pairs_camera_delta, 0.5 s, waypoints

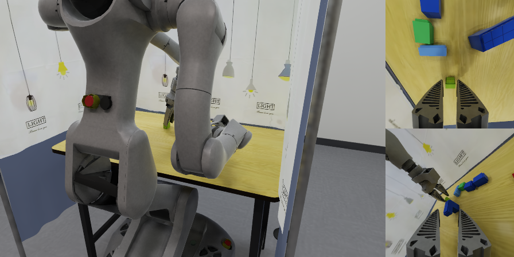R -15 7 1203, -45 -9 89, 60 71 37, 60. L -124 -35 1395, -30 81 50, -49 32 -81, 43. Camera 529, 0 -93 -38

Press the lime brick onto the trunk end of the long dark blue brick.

R: position x=+0 y=+0 z=+0 rotation rx=+0.1 ry=+0.0 rz=+0.0 grip=+1 | L: position x=-3 y=+7 z=+4 rotation rx=+0.4 ry=+0.4 rz=+0.4 grip=-43
